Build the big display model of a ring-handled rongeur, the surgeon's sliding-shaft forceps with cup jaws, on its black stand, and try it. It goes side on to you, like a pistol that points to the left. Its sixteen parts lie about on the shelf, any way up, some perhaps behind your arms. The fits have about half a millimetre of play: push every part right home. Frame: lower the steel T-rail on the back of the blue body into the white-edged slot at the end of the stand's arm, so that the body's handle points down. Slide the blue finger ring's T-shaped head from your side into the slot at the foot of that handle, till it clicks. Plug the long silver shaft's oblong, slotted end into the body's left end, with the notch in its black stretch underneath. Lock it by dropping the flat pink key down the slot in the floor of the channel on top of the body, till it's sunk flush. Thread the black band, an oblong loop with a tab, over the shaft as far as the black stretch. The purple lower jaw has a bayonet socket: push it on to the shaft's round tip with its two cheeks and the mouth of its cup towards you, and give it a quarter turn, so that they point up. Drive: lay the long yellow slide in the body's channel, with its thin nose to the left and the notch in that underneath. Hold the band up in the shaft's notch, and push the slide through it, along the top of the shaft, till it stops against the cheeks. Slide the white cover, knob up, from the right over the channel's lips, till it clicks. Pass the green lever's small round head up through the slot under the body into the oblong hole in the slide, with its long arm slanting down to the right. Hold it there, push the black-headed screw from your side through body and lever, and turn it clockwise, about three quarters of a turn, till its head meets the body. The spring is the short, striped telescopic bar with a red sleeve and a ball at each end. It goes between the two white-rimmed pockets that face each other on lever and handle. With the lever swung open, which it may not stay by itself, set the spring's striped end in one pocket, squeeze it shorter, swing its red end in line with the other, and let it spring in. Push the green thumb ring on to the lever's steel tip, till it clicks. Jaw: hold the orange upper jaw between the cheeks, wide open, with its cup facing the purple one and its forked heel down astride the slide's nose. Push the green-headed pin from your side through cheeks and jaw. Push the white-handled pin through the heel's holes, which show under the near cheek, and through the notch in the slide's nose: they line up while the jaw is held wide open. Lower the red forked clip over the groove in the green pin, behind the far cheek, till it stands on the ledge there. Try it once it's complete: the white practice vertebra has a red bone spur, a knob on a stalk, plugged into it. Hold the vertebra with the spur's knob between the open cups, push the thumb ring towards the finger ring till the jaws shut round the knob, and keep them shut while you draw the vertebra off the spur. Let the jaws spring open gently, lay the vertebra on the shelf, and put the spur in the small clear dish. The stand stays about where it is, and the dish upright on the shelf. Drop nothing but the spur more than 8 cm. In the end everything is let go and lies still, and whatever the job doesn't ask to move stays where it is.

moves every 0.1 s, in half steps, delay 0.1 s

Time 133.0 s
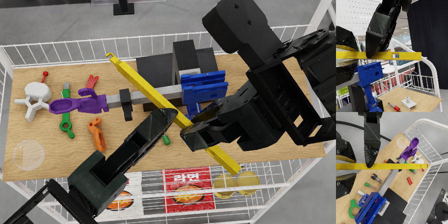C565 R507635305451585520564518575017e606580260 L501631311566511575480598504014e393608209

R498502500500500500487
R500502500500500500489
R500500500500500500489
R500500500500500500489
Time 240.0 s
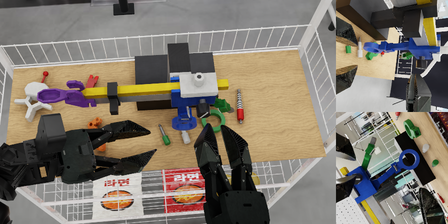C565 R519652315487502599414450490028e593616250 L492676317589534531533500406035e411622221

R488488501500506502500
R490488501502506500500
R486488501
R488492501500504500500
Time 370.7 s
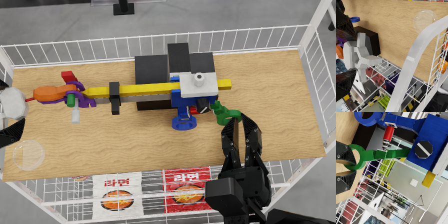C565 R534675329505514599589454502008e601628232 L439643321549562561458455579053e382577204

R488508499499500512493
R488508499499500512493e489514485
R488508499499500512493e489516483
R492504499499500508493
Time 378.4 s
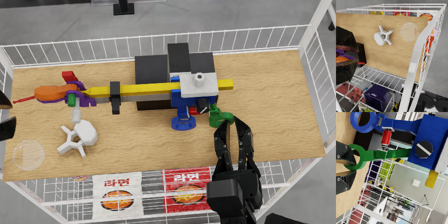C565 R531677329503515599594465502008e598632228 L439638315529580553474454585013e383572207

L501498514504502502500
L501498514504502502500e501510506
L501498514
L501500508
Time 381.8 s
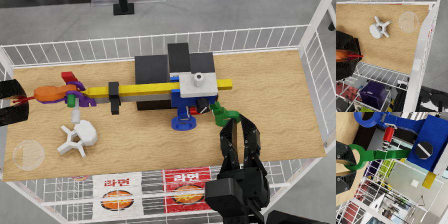C565 R534675329505515599589455503008e601630230 L441642322522581555476450583002e387574217

R512490501501500490493
R510490501501500490493e505500494
R510490501501500490493e503502494
R510490501501502490493
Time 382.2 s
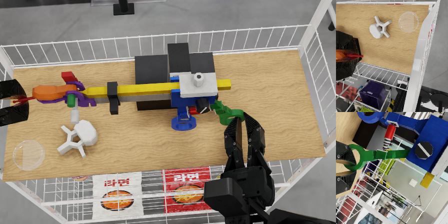C565 R536673329506514599585447502008e602629230 L442642322522581555476450583002e387574217

R510490503501500490493
R510490503501500490493
R512490501501500490493
R512488501503500490493
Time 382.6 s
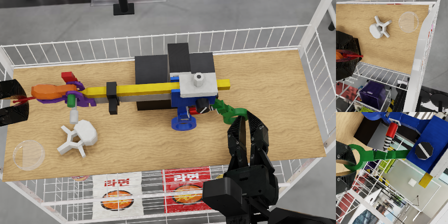C565 R537672329507513599581442502008e603628230 L442642322522581555476450583002e387574217

R510488501503500490493
R510488501501500490493
R510488503501500490493
R510488503501502490493e503504492
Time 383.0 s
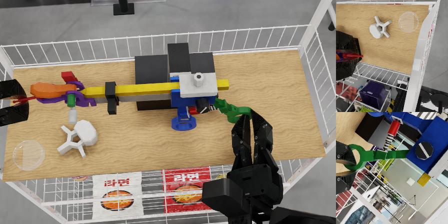C565 R539670329507512599577436502008e604627231 L442642322522581555476450583002e387574217

R510488501501502490493e501506490
R508490501501500492493
R508488501501500490493
R508492503501500494493
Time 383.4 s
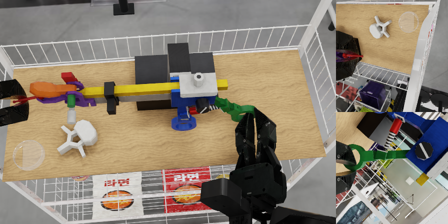C565 R540668329508511599572431501008e604627230 L442642322522581555476450583002e387574217

R504496500
hold
hold
R502498502
R502498502
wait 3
R502498500500500500514 L500494500
R502498500500500500511 L500488500
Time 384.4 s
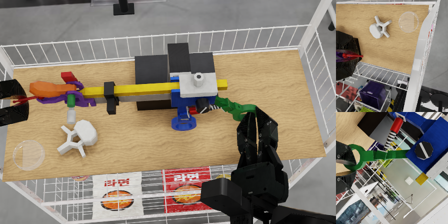C565 R541668329508511599571430502008e605627231 L442642322522581555476450583002e387573217

R502498500500500500509 L494484497
L489486493
R501498484 L471500483498498502498
R499496466 L462514475495496506498
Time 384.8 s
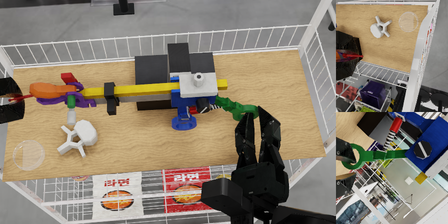C565 R541667329508511599571430501017e605627230 L440640321522581555476450583002e386573216

R499494446e511514465 L466546475487490511498
R501492438e514516455 L478566480480486516498
R504492452 L489558487483490513498
R506484454500502500523 L487560489479492512498
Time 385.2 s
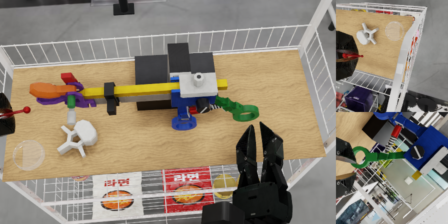C565 R540666319508511599571430502018e608629225 L435648317512587549475455586002e387573218

R509478447502502500523 L483570490475490514498
R504484452500500500518e513510461 L487560493479494512498
R504490460498500500507e508512459 L483562492477494512498
R505488462 L481570492473492516498
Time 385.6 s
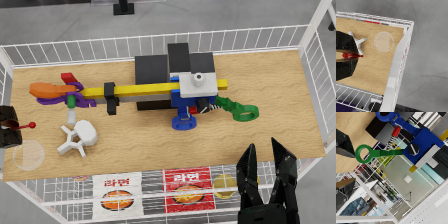C565 R541662310508510599571430501039e610629219 L433659316503594535474467591002e393575228

R504488472 L485560493479492512498
R505494488 L482554494485496507498
R504498496e496510476 L482552494488498503498
R504500498e494512473 L484548495488500503498
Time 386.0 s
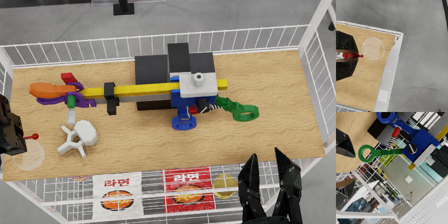C565 R542660306508511599571430502040e611630216 L431670315496597523474477594002e399577236

R502504496 L484538495490500503498
L488528497494500501498
L488526497
L490522497498502500498
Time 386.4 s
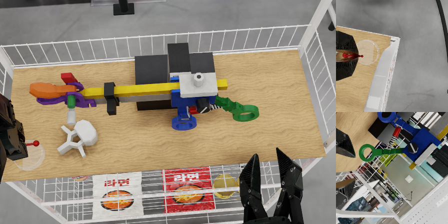C565 R542661306509511599571430502040e611631213 L430677315495598518474482595002e401579238

Re494510481 L490520497
Re494510477 L490518497498502498498
R500504498 L490520497
L488520497498500498498
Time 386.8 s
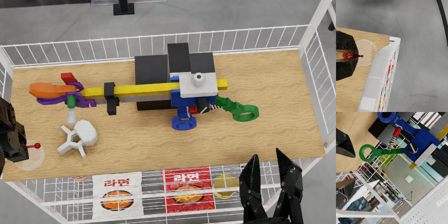C565 R542661306509511599571430501040e610632211 L429680315496598517476482596002e401580238

L490516497
L490508497
L492504497
L494504497
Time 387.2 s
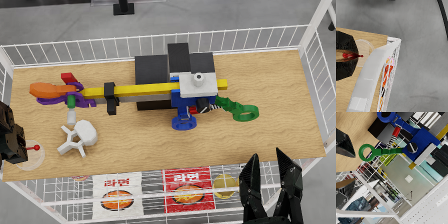C565 R542661306509511599571430501040e610633211 L428682315497599517476483596002e401581237

L494504497
L494504497
L496502500
hold
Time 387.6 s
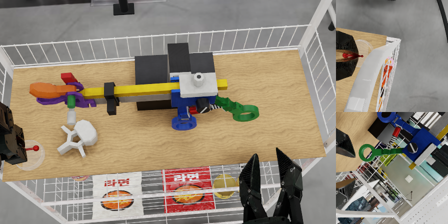C565 R542661306509511599571430501040e610633210 L428682315497599517476483596002e401581237

hold
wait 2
L500510500500502502498
L500516500
L500518498
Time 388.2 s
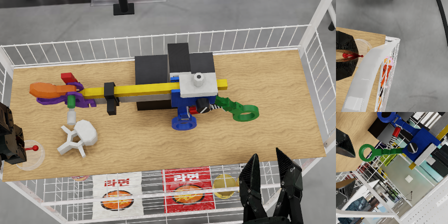C565 R542661306509511599571430501040e610633210 L427683315497599517477483596002e401581238

L500510500
L500510500498500502498
L502512500
L500516498
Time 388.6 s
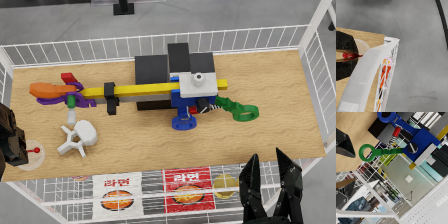C565 R542661306509511599571430501040e610633210 L427686315496599516477483596002e402582238

L500514498
L500506500500502502514
L502502500500502502510
L502500500500500500507
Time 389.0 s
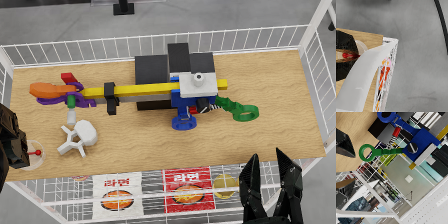C565 R542661306509511599571430501040e610633210 L427688314495599516478484596006e403584239

hold
hold
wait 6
L500476498
L500454496
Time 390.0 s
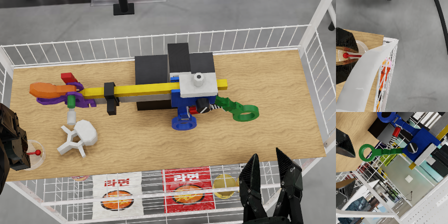C565 R542661306509511599571430501040e610633210 L427687314495599516478484596011e402583239

L508434479500500500529
L516428457500500500529
L524434436500502498523
L529442426500502498509
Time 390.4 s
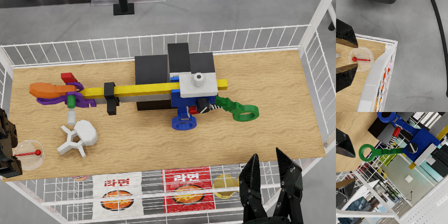C565 R542661306509511599571430501040e610633210 L428675308494599516476484596033e398577235

L526456434
L525464450
L512482473
L507494493
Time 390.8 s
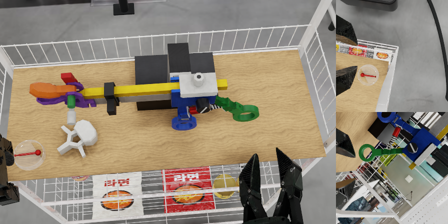C565 R542661306509511599571430501040e610633210 L432667297495599515476484596039e394574229

hold
hold
hold
hold
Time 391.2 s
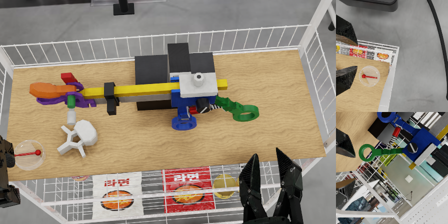C565 R542661306509511599571430501040e610633210 L433667296495599515477484596039e393574229

hold
hold
hold
hold
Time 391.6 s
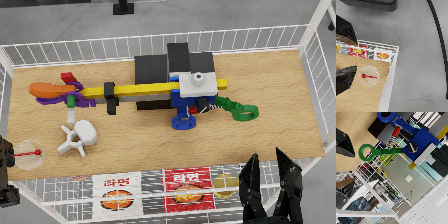C565 R542661306509511599571430501040e610633210 L433667296495599515477484596039e393574229

hold
hold
hold
hold
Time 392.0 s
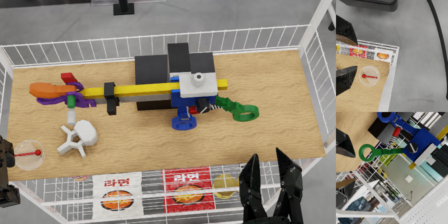C565 R542661306509511599571430501040e610633210 L433666296495599516477484596039e393574229

done
